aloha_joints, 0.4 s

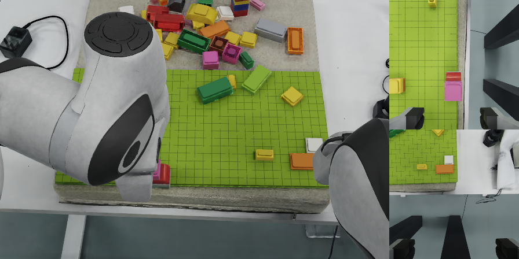R joints -1 -37 1 -159 1 120 45, 325 -249 249, -3 1 -100, -1 -100 -1, 78. L joints -3 -2 -20 -146 -1 144 111, 416 70 140, 0 0 -100, -100 -2 0, 56. Camera 120 -19 786, 46 2 -89, 4 -100 0
[-0.049, -0.032, -0.356, -2.544, -0.013, 2.512, 1.938, 0.71, -0.014, -0.652, 0.018, -2.778, 0.018, 2.094, 0.777, 1.00]

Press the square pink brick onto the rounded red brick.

done
